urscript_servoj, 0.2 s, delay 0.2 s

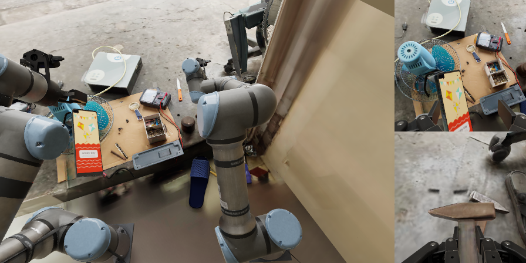R joints 101 -47 82 -150 -111 10, 787 -118 82, 46 -28 -84, -14 -96 24, 29. L joints 71 -127 113 -104 -82 -16, 376 361 422, 48 0 -88, -1 -100 0, 87. Camera -112 -30 938, 57 -3 -82, -5 -100 0
servoj([1.7572, -0.8257, 1.4337, -2.6170, -1.9348, 0.1803]) # right
rq_move(171) # right
servoj([1.2456, -2.2091, 1.9672, -1.8072, -1.4226, -0.2824]) # left
rq_move(1) # left

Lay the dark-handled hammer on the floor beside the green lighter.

servoj([1.7888, -0.9358, 1.7326, -2.8570, -1.8748, 0.0547]) # right
rq_move(254) # right
